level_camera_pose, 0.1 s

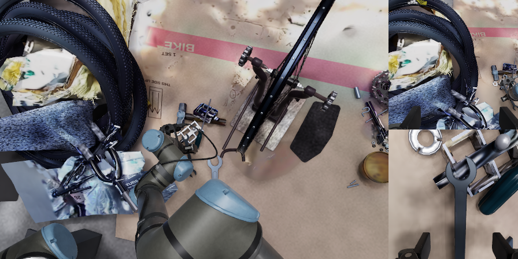R -174 1166 147, 23 97 -1, 96 -23 16, 70. L -557 466 144, 14 87 47, 96 -1 -26, 87. Camera 1217, -12 97 21, 99 12 0
R456792287523597499596477516070 L361616286514587547596499474087

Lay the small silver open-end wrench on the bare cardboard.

R457795287523597499596478516070
